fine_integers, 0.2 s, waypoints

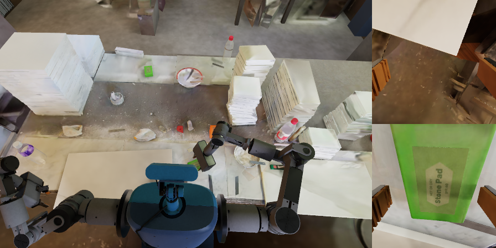R 296 -101 49, 1 25 -97, -90 -41 -11, 68. L 70 639 67, -18 -25 -95, -87 -41 27, 68. Camera -103 -46 1084, 53 2 -85, 4 -100 1
29559,-10099,4917,-24670,15605,1872,6800,7033,63896,6683,24075,-14825,-303,6790

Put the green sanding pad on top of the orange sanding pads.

29553,-10099,3527,-24639,15634,1830,6798,7039,63897,6687,24089,-14804,-297,6780
